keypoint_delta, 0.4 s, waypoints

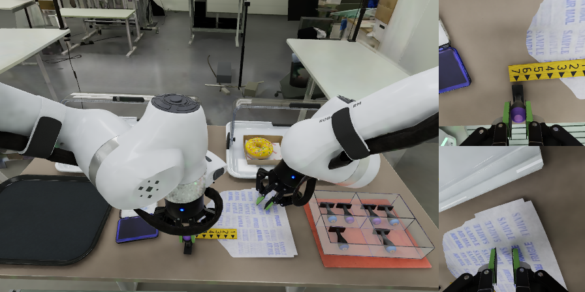R 141 554 440, -38 93 2, 85 35 -39, 23. L -56 520 314, 0 100 0, 100 0 -1, 23. Camera 573, 2 63 78, 100 -3 0

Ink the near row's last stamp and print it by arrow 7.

R499480495498499502506501498 L500485500477500500523500500
